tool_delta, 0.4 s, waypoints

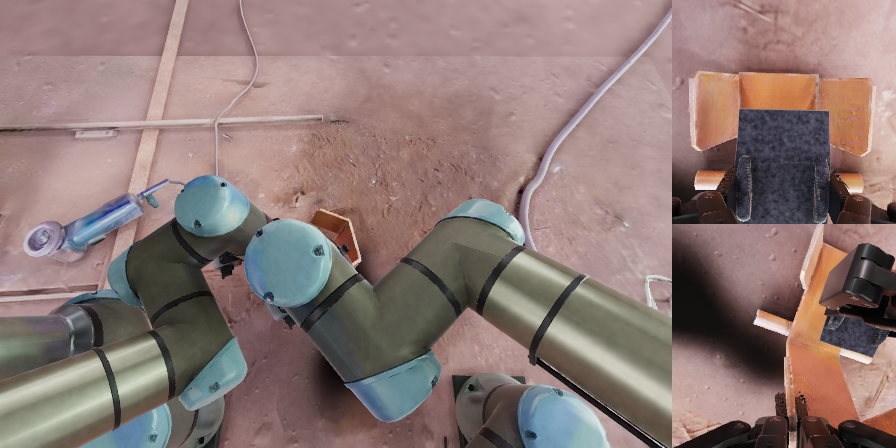R 0 568 152, 14 96 23, -56 -11 82, 6. L -90 647 194, 22 97 5, -22 0 98, 61. Camera 746, -1 91 41, 100 1 0

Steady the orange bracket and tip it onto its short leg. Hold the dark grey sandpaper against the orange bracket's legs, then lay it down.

R499501500500501500531 L561593470500510500474
